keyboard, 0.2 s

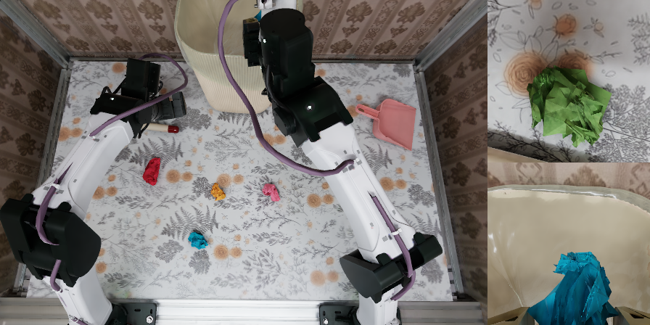R 40 416 383, -13 29 95, 99 -2 14, 39. L -234 663 333, -8 87 49, 99 0 16, 94. Camera 750, 0 97 25, 100 0 0

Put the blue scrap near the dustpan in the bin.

R> x39
